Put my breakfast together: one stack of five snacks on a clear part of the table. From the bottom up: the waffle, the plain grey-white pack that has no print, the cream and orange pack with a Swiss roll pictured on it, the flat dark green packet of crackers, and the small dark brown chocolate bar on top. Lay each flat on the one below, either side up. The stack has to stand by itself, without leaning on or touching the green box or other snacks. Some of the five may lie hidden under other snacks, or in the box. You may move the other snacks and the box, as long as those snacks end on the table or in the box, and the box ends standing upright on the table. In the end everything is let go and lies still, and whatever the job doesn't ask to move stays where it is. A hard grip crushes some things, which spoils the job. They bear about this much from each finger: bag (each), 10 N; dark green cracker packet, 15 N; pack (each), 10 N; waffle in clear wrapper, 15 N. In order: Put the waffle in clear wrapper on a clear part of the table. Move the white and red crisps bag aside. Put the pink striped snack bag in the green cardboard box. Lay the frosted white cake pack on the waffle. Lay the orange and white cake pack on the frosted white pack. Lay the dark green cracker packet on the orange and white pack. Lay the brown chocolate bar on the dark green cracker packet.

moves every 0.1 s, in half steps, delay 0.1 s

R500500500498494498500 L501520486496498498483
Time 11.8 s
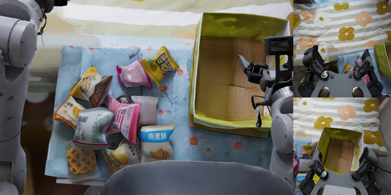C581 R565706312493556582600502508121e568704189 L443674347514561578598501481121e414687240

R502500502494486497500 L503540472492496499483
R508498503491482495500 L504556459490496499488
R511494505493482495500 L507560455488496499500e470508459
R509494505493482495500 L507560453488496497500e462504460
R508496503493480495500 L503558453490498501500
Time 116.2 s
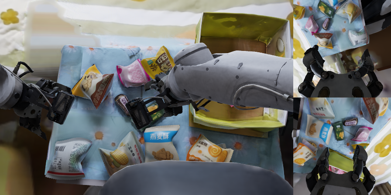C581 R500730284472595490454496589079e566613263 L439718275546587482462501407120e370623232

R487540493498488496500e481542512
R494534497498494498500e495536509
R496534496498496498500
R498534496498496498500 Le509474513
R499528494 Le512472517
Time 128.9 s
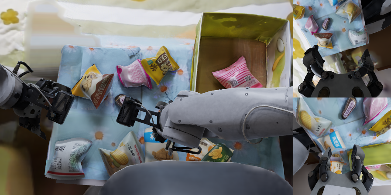C581 R499735272481598507538501593065e578630263 L439718275546587482462501408120e373615237

R444520526500534504500
R444520524500534504500e464558506
R444520524500536504500e464560502
R446520522499536506500
R452518519501530506500
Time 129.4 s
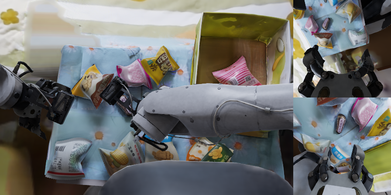C581 R487740280482597514566501575065e570642265 L439718275546587482462501408120e373615237

R463514514500522504500
R471514507500514502500
R477516508500512502500
R481516508500510502500
R485514506500508502500
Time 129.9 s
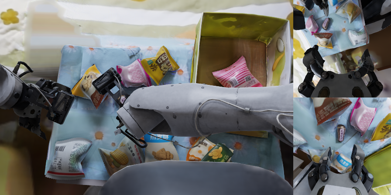C581 R480744284483597517577502563065e563649265 L439718275546587482462501408120e373615237

R486510503500506502500
R486510503500506502500
R486510505500506502500
R486510505500506502500
R490506503
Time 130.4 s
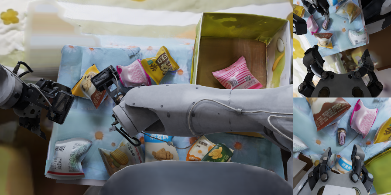C581 R478747285483597518581503559065e561653264 L439718275546587482462501408120e373615237

R494502501
R496500500
R496498500
hold
hold
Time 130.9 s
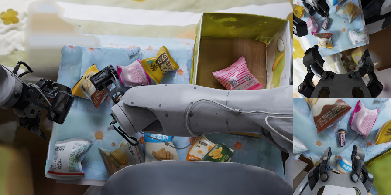C581 R477747286483597519582503558065e560654264 L439718275546587482462501408120e373615237

hold
hold
R498512500500500502490
R498524502500500504490
R498540502500498504493
R500548504
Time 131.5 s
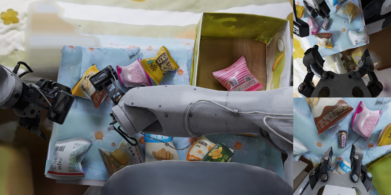C581 R476750286480596519581505558056e560656263 L439718275546587482462501408120e373615237

R502534502498500502500
R500526500
R500526504
R500528504
R498518500
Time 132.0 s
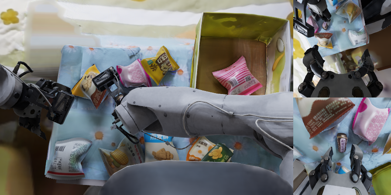C581 R476757287479596519581506558056e559660261 L439718275546587482462501408120e373615237

R498514500
R498514500
R500518500
R500518500
R500516502
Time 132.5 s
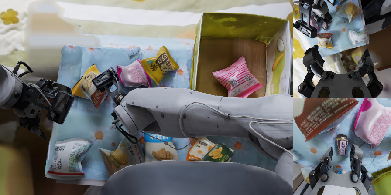C581 R475761287479596519581507558056e557662261 L439718275546587482462501408120e373615237

R500512500
R500508500
R500504500
hold
hold
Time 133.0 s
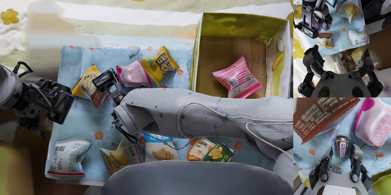C581 R475763287479596519581507558056e556663260 L439718275546587482462501408120e373615237

R502502500502498500494
R502502500502500500494
R502500498500500500488
R502500500500500500488
R500500500500500500488
R500500500500500500488
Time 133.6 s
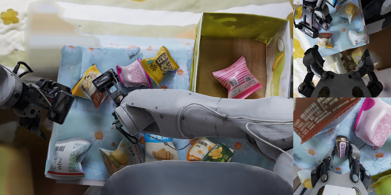C581 R475763287479596519581506558040e556664260 L439718275546587482462501408120e373615237

R500500500500500500488
R500500500500500500488
R500500500500500500488
R500500500500500500488
R500500500500500500488
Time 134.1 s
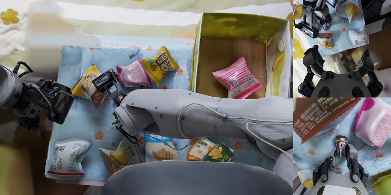C581 R475763287479596519581506558027e556664260 L439718275546587482462501408120e373615237

R500500500500500500494
R500500500500500500494
R502492500500500500494
R502486498500500500504
R504474500
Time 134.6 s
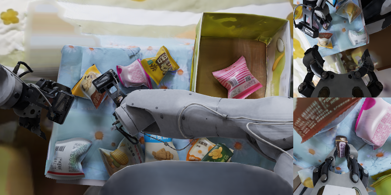C581 R475762287479596519581506559027e557663260 L439718275546587482462501408120e373615237

R504466500
R506454499
R508448497
R508442497
R508440497
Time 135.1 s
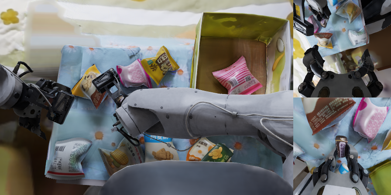C581 R477753285479596519581506558027e561658262 L439718275546587482462501408120e373615237

R504460502
R500484504
R502498504
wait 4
R508482495500494498500
R515464488500488498500
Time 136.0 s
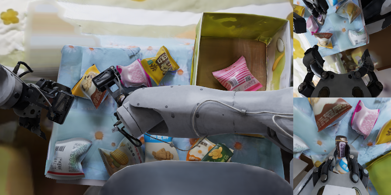C581 R478746285479596519581506559027e564653263 L439718275546587482462501408120e373615237

R530464481500476496500
R545472473499466494500
R555478470501464494500
R555480472501464494500
R553480470499464494500
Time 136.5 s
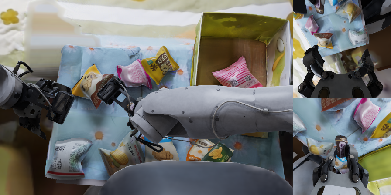C581 R486739278479597513563504577027e571643264 L439718275546587482462501408120e373615237

R553480470499464494500
R553480470500464496500
R553480470500464496500e547472487
R553480470500464498500e548474483
R551480466500464498500
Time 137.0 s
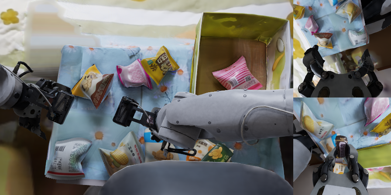C581 R499734269479598505534503594027e581633262 L439718275546587482462501408120e373615237

R553480468500464498500
R553480468500464498500
R553480470500464500500
R551480468498464502500e551480470
R551480468498466502500e553486466
